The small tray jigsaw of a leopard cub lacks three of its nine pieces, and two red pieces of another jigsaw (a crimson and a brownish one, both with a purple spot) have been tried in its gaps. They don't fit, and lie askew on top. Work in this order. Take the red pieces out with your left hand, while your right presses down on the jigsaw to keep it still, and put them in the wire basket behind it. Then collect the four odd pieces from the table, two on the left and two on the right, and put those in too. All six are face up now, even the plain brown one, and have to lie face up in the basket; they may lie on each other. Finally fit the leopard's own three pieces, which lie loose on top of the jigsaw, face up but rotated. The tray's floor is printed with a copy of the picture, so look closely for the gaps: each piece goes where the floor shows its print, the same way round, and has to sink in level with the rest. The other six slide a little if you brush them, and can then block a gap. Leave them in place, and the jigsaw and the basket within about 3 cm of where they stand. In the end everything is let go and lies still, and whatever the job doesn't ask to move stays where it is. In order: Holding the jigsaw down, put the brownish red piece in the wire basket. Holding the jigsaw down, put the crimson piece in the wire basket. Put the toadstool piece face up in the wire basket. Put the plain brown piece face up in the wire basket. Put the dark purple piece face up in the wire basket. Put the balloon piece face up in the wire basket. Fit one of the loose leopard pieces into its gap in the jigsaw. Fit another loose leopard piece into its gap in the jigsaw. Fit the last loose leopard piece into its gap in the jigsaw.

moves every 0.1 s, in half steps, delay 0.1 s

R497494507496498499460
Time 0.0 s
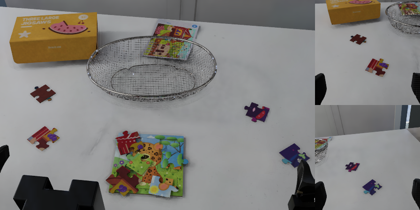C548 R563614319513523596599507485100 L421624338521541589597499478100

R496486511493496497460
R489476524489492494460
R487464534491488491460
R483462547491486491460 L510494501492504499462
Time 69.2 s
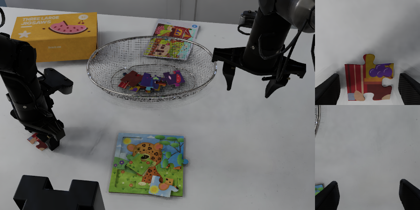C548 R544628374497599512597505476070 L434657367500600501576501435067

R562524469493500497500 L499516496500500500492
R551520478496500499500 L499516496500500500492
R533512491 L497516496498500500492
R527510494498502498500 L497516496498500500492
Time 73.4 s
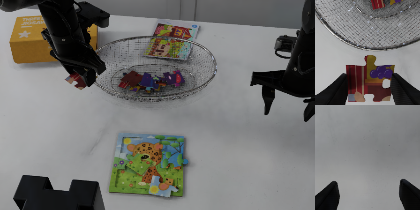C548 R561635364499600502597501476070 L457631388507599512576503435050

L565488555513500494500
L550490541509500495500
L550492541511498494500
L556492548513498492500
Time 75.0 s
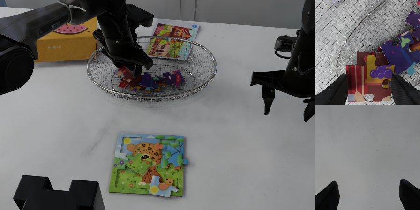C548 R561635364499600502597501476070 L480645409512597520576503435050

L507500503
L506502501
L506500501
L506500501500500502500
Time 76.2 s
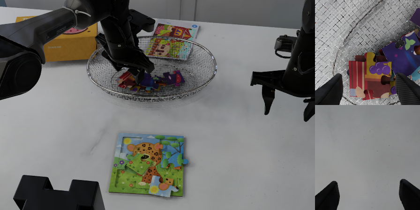C548 R561635364499600502597501476070 L480649409511598517576503435061

L504488499
L504488499
L504488499
L504490499
L502494500
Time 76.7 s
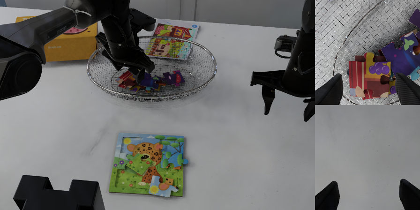C548 R561635364499600502597501476070 L480648409511598517576503435061

L502494500
L502496500
L502496500
L502494500
L502494500
L500496500
L502496500
L502494500
L500494500
L500496500
L502496500
L500494500
L500494500
L500496500
L500496500
L502494500
L500496500
L500494500
L500494500
R488486498502500502500 L491474495504500497500
R475472496506500501500 L482452488508500497500
R450476491504490501480 L467432483508500497508
R427484486502478500480 L459420482510500497508
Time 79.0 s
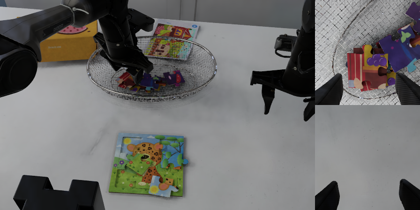C548 R560633364499600502597501476065 L479646407510598517576503435063

R417496482498472500490 L451420481508500499500
R414506478496468501500 L440436474504500501500
R416512478498468500500 L431450468501500504500
R418514478498466500500 L426462464499500504500
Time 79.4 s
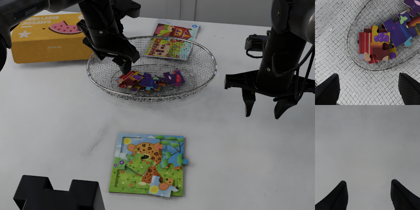C548 R547633362499600502600501491050 L471634402511598519576504436069

R418514480500466500500 L424474463495500505500
R418514482500466500500 L422484461493500507500
R419516484502466502500 L421490457491502507500
R419518486502466502500 L418496453491502507500
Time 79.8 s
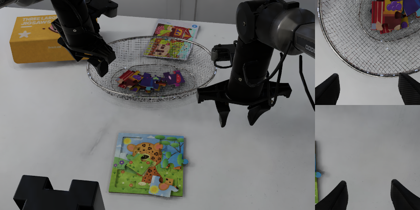C548 R534635359499600500600501508050 L459631396507599515577504436069

R419522484500466500500 L418498451489502508500
R419524484500466500500 L418500453489500508500
R419522486500466500500 L420504453491500505500
R416518490502466502500 L422510453493502505500
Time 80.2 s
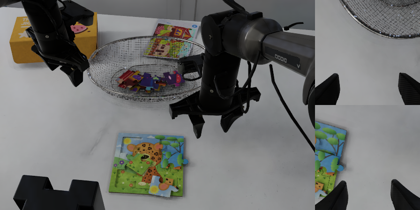C548 R521638356499600499596501526050 L446631389503600509577503436069

R416516492504466501500 L422512453493502505500
R441510495504476501500 L449506471
R439510495502474502500 L459504480498502502500
R430514494502470502500 L463504483
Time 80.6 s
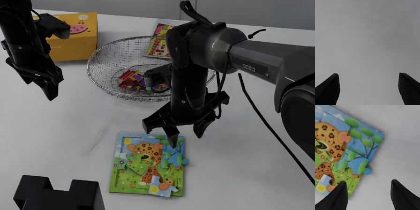C548 R509641353500600499591501542050 L435633381501600503577501436069

R424516491502468502500 L463506481498502500500
R419518486502466502500 L470504486
R425520487502468502500 L479500493500502500500
R434518489502472502500 L487498496
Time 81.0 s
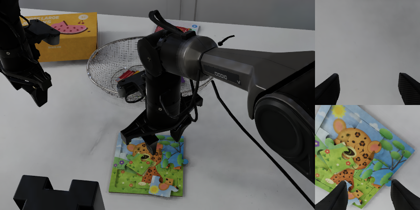C548 R498644352500600499583501556050 L430635378500600500576500435069

R445516494502476502500 L490498497500502500500
R463510497502484502500 L492498497
R471512498502482502500 L492498497
R476514500502478502500 L493498497
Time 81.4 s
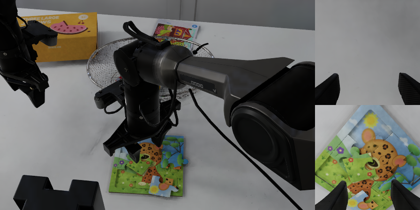C548 R490647350500600498576501565050 L429635378500600500576500435069

R476516500502476502500 L493498497
R478516499502478502500 L493498497
R478514499503480504500 L493498497
R482508501505486503500 L495498497
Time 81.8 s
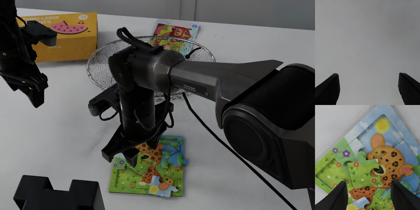C548 R488649350500600498569502572050 L429635378500600500576500435069

R486510502505484503500 L495496497
R488512500502482502500 L495496497
R492512499502484502500 L495496497
R493510497502490500500 L495496497
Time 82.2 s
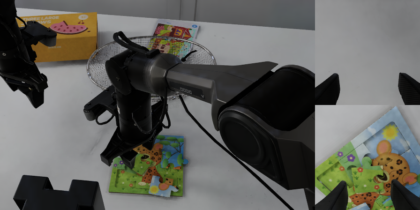C548 R487651350499600499564502577050 L429635378500600500576500435069

R493508497502492502500 L495496497
R495508497 L496496499
R495508497 L498498498
R497506494
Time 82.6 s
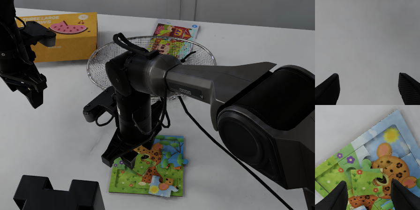C548 R487651351499600499561501579050 L428635378500600500576500435069

R497506494
R497506494
R495506495
R495506493
R495504493
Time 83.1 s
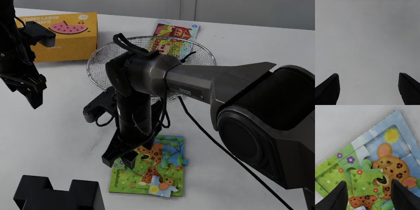C548 R487651351499600499561501579050 L428635377500600500576500435069

R495504495
R497506494
R497504494
R495504495
R495504495
R495504495
R495506493
R495504495
R497504494
R497504496
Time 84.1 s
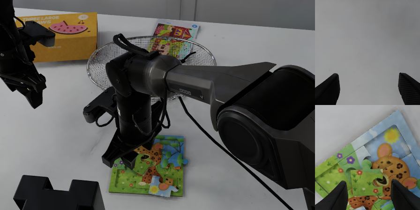C548 R487651351499600499561501579050 L428635377500600500576500435069

R497504496
R497504496
R497504496
R497504496
R497502496
R499502496
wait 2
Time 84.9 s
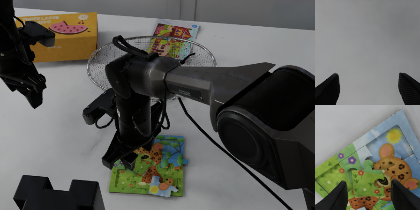C548 R487652350499600499560501580050 L428635377500600500576500435069

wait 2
R494502501
R493508505
R493508505
R493508505
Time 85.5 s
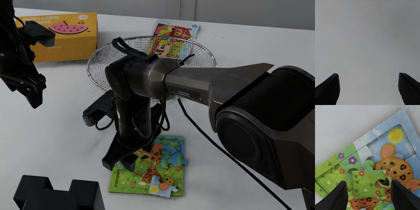C548 R487653350499600499560501580050 L428635377500600500576500435069

R493508505
R493506507
R495506505
R496506503
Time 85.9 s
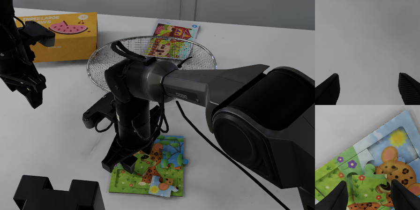C548 R486655350499600499560501580050 L428635377500600500576500435069

R496504503
R498504502
R498504500
hold
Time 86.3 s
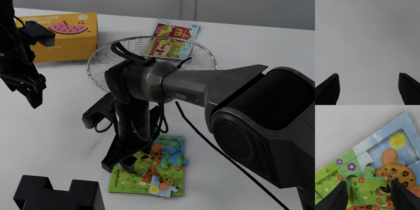C548 R486655350499600499560501580050 L428635377500600500576500435069

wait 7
R500498502500500500490
R500498502500500500490
hold
hold
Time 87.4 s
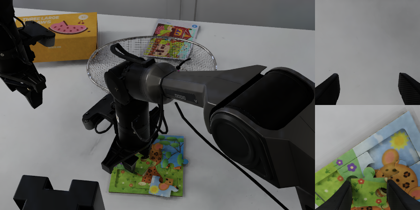C548 R486656350499600499560501580041 L428635377500600500576500435069

hold
hold
R498500500
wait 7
R500500500500500500495
R500500500500500500495
R500502500500500500492
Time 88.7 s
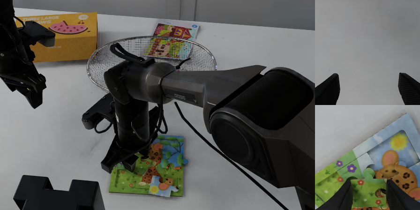C548 R486656350499600499560501580039 L428635377500600500576500435069

R500500500500500500495
R500500500500500500495
R500500500500500500506
hold
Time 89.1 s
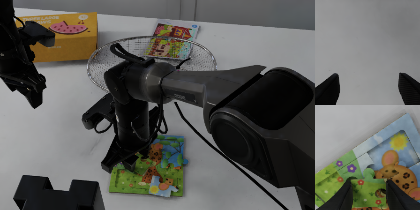C548 R486656350499600499560501580039 L428635377500600500576500435069

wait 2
R500490500
R500480500
R500474498
R499470496
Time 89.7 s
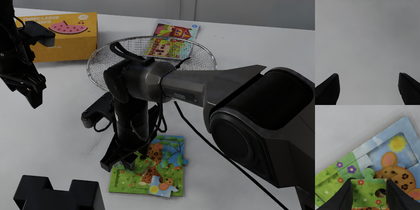C548 R485655351499600500560501580039 L428635377500600500576500435069

R494470485500516500500
R486470476500528502500
R487476478500526502500
R494484485500548502500
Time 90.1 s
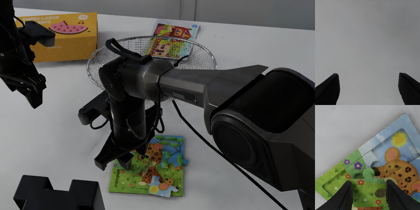C548 R483652349499600500566501575039 L428635377500600500576500435069

R501490492498572502500
R505492495498592502500
R507492495498598502500
R502494488498578500500
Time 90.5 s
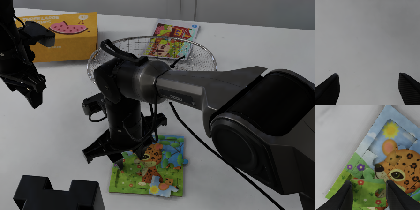C548 R483651348498600501589501545039 L428635377500600500576500435069

R497496480498554500500
R495498477498534500500
R492498475498524500500
R495502480500526502500
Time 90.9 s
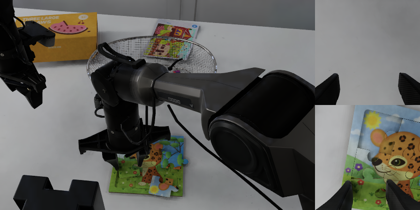C548 R482652346499600501599501516039 L428635377500600500576500435069

R498504484500532502500
R501506490500530502500
R499502494500526502500
R499502496500522502500
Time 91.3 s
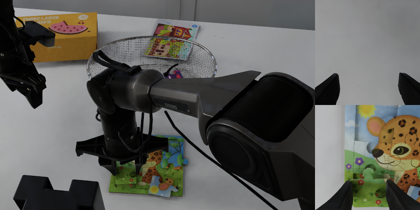C548 R481653344500600500600500501039 L428635377500600500576500435069

R501502496500516502500
R502502498500510502500
R503502495
R501500496
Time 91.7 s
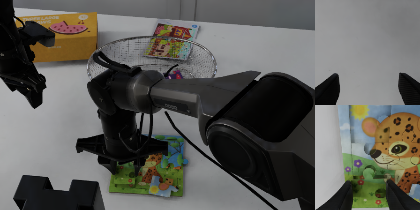C548 R481654344499600501600501493039 L428635377500600500576500435069

R501500496
R501498496
R501498496
R501498496
R501498496
R503498495
R503500495
R502498498
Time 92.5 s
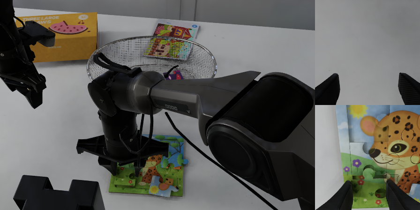C548 R482654344500600501600500493039 L428635377500600500576500435069

R500494500
R498494500
R498494500
R498494500
R498494500
R500494500
R500494500
hold
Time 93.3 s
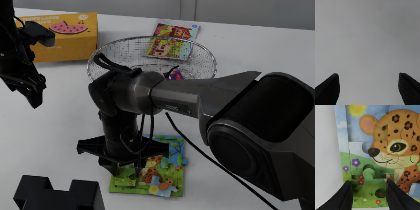C548 R482654343499600501600501493039 L428635377500600500576500435069

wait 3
R500504500
R500508502500502500500
R500508502
R500510500
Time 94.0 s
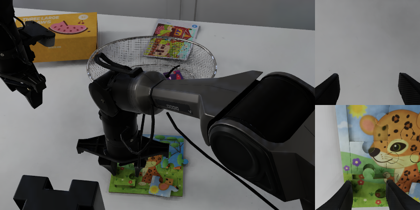C548 R481654344499600501600501492039 L428635377500600500576500435069

R500510500
R502510500
R502510500
R502510500
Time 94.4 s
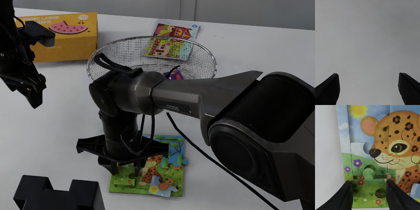C548 R481654344498600502600502492039 L428635377500600500576500435069

R502510498
R502510498
R502510498
R502510500
R502510500
R502510498
R502510498
R502510500
R504510497
R502510498
R502510498
R502510500
R502510500
R502510500
R502510500
R502510498
R502508500
R502506500
R502506500
R502506500
R502506500
R502506500
R502506500
R502504500
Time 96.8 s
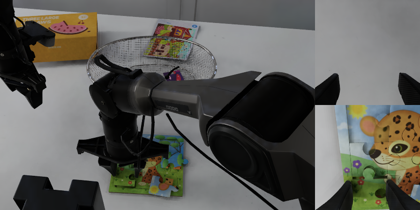C548 R481655344499600501600502492039 L428635377500600500576500435069

hold
hold
hold
hold
hold
hold
hold
hold
hold
hold
hold
hold
R502500500
hold
hold
hold
hold
hold
hold
hold
hold
hold
R498500502
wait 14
R498498502
hold
hold
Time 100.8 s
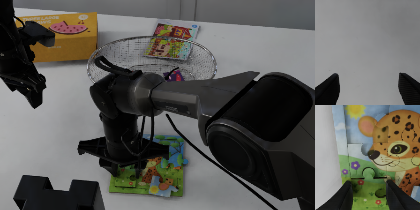C548 R482655344499600501600501491039 L428635377500600500576500435069

hold
hold
hold
hold
hold
R502500498
hold
hold
hold
hold
hold
hold
hold
hold
R501500496500498498500
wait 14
R500498500500500500514
R500498500500500500506
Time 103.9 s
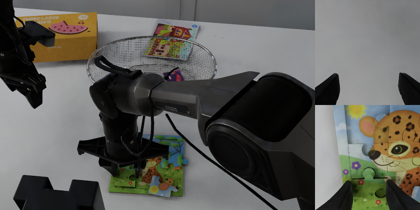C548 R482655344499600501600501491041 L428635377500600500576500435069

hold
hold
hold
hold
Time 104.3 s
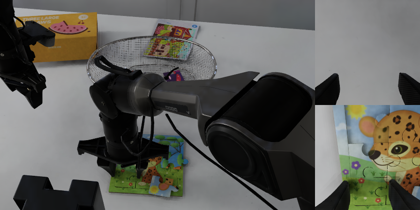C548 R482655344499600501600501491045 L428635377500600500576500435069

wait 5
R500490500
R500480500
R527472508
R553466517
R574466524
R561478519
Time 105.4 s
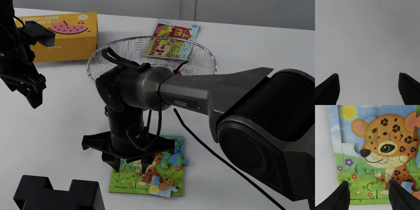C548 R487651345498600501600502492045 L428635377500600500576500435069

R559490518500490500504
R557498516500484500500
R557502516500480500500
R551502517500484500500
